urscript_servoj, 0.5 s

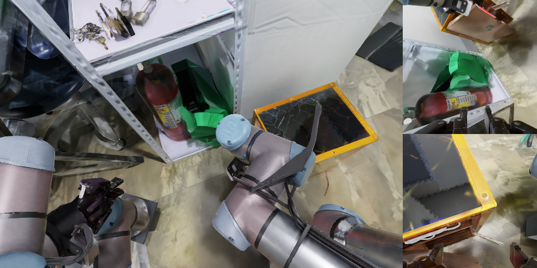R joints -23 -70 -126 -93 77 -34, 276 -162 386, 9 -37 -93, -97 -23 0, 88. L joints -154 -53 -111 -258 -126 40, 81 203 587, 70 -8 -71, -71 3 -71, 26. Camera 66 -81 1061, 37 22 -90, 26 -96 -13
servoj([-0.4096, -1.2236, -2.1931, -1.6190, 1.3401, -0.5961]) # right
rq_move(0) # right
servoj([-2.6834, -0.9216, -1.9289, -4.5081, -2.2043, 0.6960]) # left
rq_move(181) # left

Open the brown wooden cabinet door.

servoj([-0.3827, -1.2938, -2.1740, -1.5733, 1.3494, -0.5686]) # right
rq_move(182) # left
